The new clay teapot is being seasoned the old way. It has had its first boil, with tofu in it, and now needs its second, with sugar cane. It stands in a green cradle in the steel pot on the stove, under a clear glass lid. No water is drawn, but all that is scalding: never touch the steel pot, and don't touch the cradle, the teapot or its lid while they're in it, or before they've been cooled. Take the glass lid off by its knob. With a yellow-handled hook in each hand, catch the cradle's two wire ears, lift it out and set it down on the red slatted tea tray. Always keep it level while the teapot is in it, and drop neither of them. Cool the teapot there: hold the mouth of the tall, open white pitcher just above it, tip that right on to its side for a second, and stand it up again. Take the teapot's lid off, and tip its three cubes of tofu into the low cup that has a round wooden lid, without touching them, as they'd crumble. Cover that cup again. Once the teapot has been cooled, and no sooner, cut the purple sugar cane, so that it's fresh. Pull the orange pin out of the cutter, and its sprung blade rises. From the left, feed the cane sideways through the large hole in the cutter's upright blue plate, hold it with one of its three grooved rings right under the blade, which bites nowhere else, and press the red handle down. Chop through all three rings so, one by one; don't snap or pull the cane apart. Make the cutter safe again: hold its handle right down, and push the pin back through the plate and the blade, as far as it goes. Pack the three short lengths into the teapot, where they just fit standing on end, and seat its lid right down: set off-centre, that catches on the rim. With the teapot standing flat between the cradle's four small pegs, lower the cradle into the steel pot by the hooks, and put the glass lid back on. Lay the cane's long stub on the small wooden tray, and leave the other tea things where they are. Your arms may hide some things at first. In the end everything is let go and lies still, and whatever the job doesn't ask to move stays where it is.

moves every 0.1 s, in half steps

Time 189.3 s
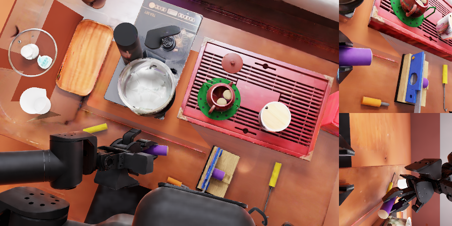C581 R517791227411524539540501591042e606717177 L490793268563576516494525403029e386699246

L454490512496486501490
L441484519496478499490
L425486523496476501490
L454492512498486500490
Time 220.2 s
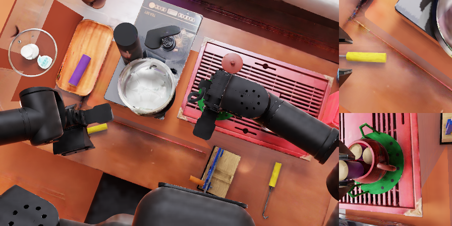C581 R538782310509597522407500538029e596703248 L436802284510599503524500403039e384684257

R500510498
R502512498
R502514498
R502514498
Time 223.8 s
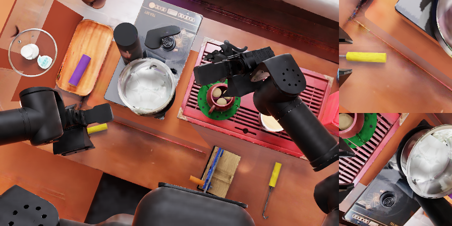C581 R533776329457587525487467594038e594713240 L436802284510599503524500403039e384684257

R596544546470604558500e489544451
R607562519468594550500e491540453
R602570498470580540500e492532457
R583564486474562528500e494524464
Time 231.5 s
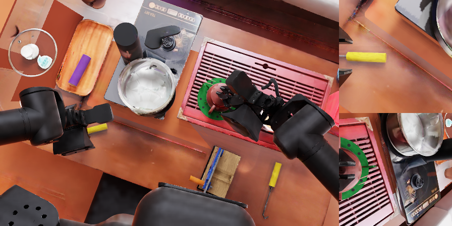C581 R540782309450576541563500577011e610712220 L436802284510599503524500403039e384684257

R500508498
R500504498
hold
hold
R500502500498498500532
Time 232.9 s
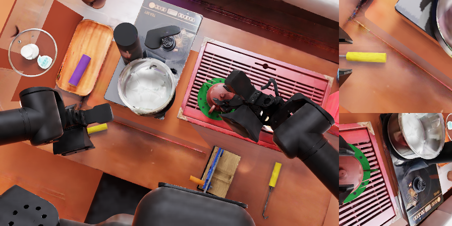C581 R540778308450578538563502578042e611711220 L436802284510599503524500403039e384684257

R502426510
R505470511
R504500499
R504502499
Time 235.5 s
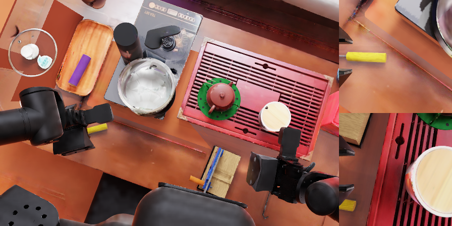C581 R573799259491596526598513487042e628691199 L436802284510599503524500403039e384684257

R564522400470532484500e509476477
R546514422477524489500e507482484
R526508453486514493500e504488491
R508502482495504497500e501496496
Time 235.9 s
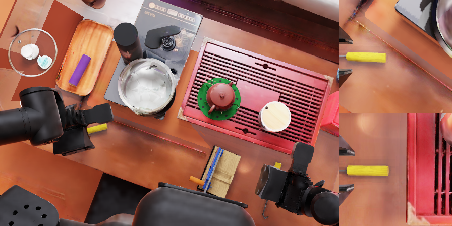C581 R583802243503599510595500468042e629688196 L436802284510599503524500403039e384684257

R499498496
hold
hold
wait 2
R502514508e497510505
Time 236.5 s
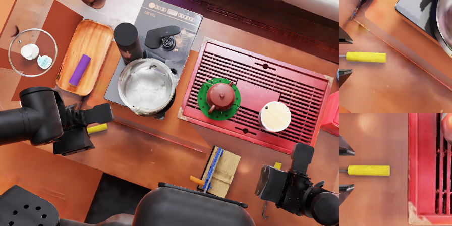C581 R583802243503599510595500468042e629689196 L436802284510599503524500403039e384684257

R510544525e488530519
R512566536e480546529
R513556532e481540527
R507528515e491518514
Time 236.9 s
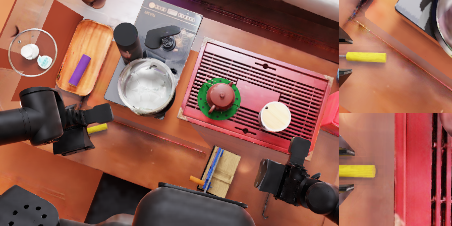C581 R585812248503599510595500468042e626695200 L436802284510599503524500403039e384684257

R503508505
hold
hold
hold
hold
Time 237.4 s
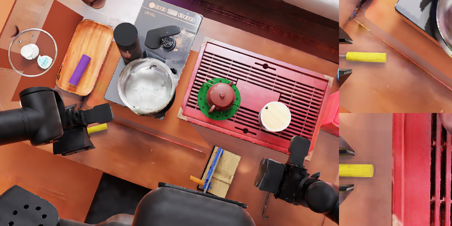C581 R585813248503599510595500468042e626695201 L436802284510599503524500403039e384684257

R500500502500502500460
R500500502500502500460
R500500500500500500471
R500500500500500500484
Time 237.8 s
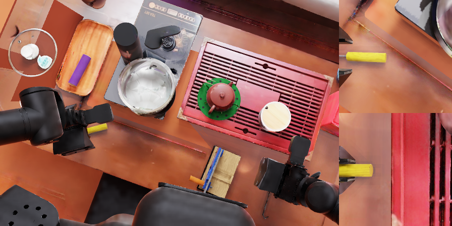C581 R585813249503599510595500468017e626695200 L436802284510599503524500403039e384684257

R500500500500500500484
R500500500500500500484
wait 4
R495490505507498505490e505492493
R478460521525490511490e512474473
R454420533541480519490e521452454
R430388534549474528490e523438448
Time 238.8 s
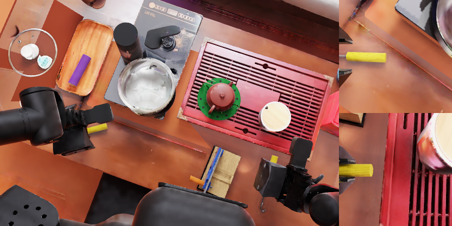C581 R579801255491594532597516480017e628689195 L436802284510599503524500403039e384684257

R424378527547474526490e519438455
R443410513531480518490e512456471
R473460500512492508490e506480488
R495492497
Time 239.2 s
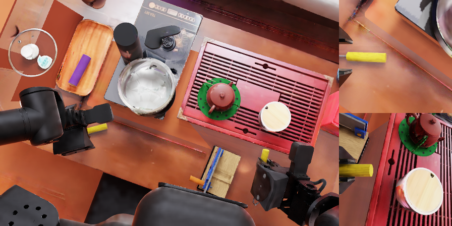C581 R570787258477585547596529495017e631682190 L436802284510599503524500403039e384684257

hold
hold
hold
R498494517506498501490e500502502
R492482557522494505490e497514505
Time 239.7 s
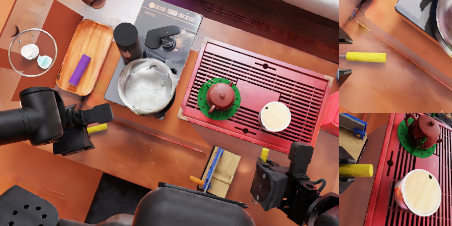C581 R569786261476583550595530497017e630682190 L436802284510599503524500403039e384684257

R483462606543490511490e492528510
R476436639560484513490e487540515
R464412643569474515490e484550518
R455394631577468514490e480556519
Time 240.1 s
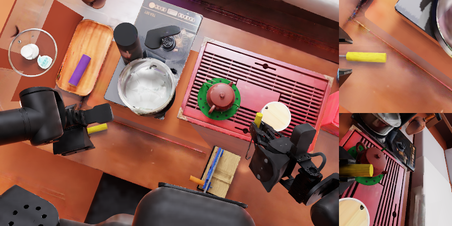C581 R561770288457550575590534529017e628690193 L436802284510599503524500403039e384684257

R451386601578464509490e475558518
R446392561573458506490e473556516
R451410527564460500490e472550514
R458438503552466496490e474542510
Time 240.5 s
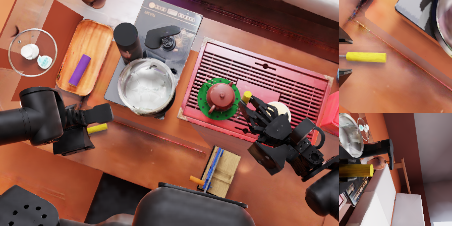C581 R549748298432509573573512567017e623700196 L436802284510599503524500403039e384684257

R467460491538472496490e479534507
R484482493521484495490e486520503
R498494500508496498490e494508501
hold
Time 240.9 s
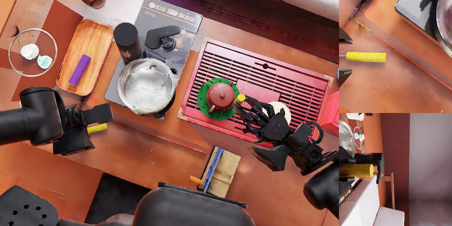C581 R546744296425500566566500575017e620704197 L436802284510599503524500403039e385684258

hold
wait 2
L510522506e512520510
L533564511e535556521
L541574507e541568519
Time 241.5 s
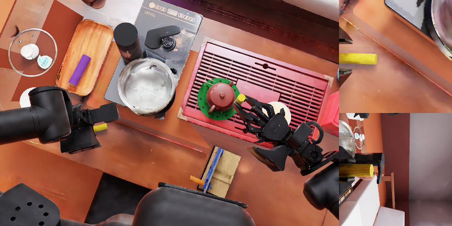C581 R546744296425501566566500575017e620704197 L441809285510599503524500403039e388689260

L520542500e522538507
L500510500
L497500503
hold
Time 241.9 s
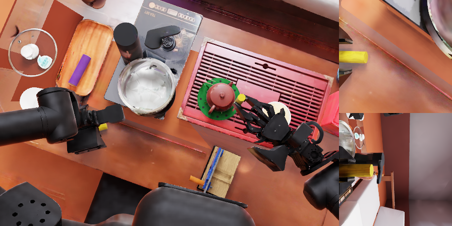C581 R546744296425501566566500575017e620704197 L443813285510599503524500403039e390693261

hold
L498500498500500500460
L498500498500500500460
L498500500500500500473
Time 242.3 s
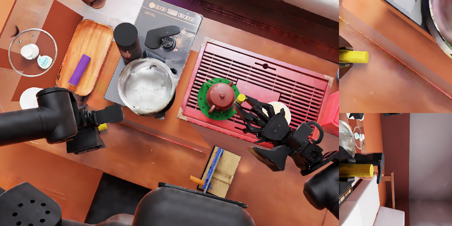C581 R546744296425501566566500575017e620704197 L442813285510599503524500403017e390693261

L500500500500500500483
L500500500500500500483
L500500500500500500483
L500482500
L500464500
L513454501501502496490
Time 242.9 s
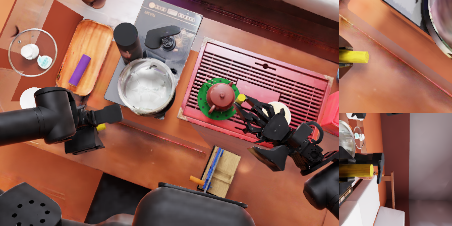C581 R546744296425501566566500575017e620704197 L442810284510600502524500403017e389691260

L527454500502502489490
L552452495502502481490
L574450492502504473490
L592444490504506464490
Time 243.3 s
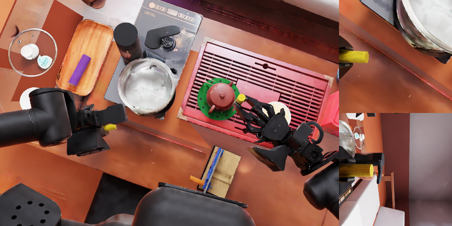C581 R546744296425501566566500575017e620704197 L454799283526597504522498402017e386687258

L593442487504506462490
L595440483504506462490
L597442483504506464490
L595442483504506464490
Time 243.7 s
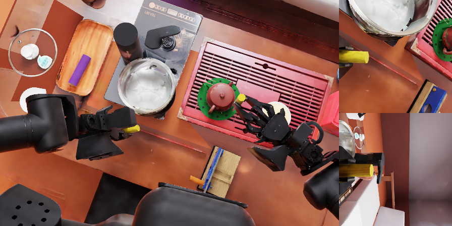C581 R546744296425501566566500575017e620704197 L474786280551586505517496401017e384685255

L595440485504506462490
L590442490502506463490
L590444492502506465490
L590444498504506464490
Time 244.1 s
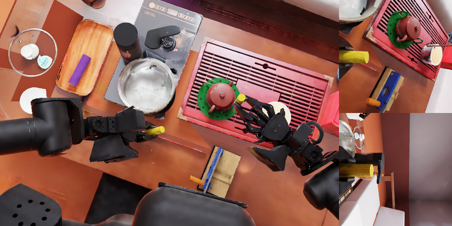C581 R546744296425501566566500575017e620704197 L493774279573568504511495401017e385687256

L587444503504506462490
L581446513504506462490
L576448520504506464490
L571450533504506464490
